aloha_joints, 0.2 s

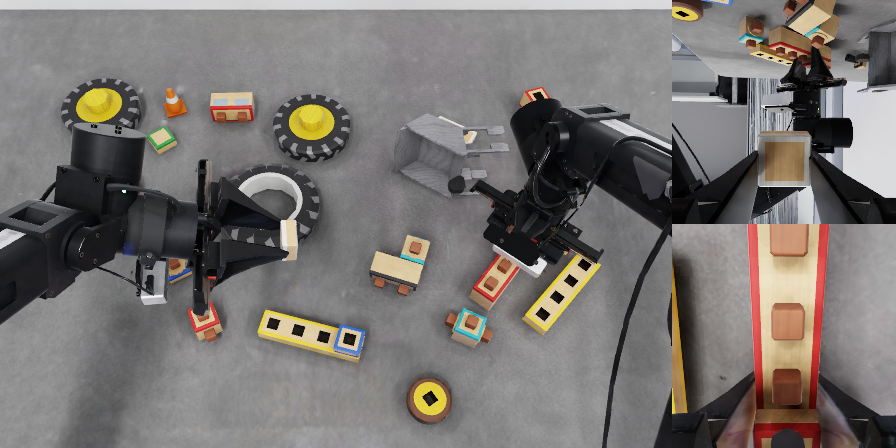R joints 9 120 85 -56 0 -133, 381 -246 14, 0 0 -100, 63 78 -1, 31. L joints -16 86 53 -11 60 -139, 297 60 182, 10 -93 -35, 99 11 -1, 31. Camera -3 2 716, 51 0 -86, 1 -100 1
[-0.278, 1.506, 0.925, -0.198, 1.048, -2.422, 0.35, 0.156, 2.090, 1.490, -0.976, 0.008, -2.324, 0.36]

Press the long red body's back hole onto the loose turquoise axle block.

[-0.278, 1.506, 0.925, -0.198, 1.048, -2.422, 0.00, 0.158, 2.074, 1.520, -1.023, 0.008, -2.329, 0.00]
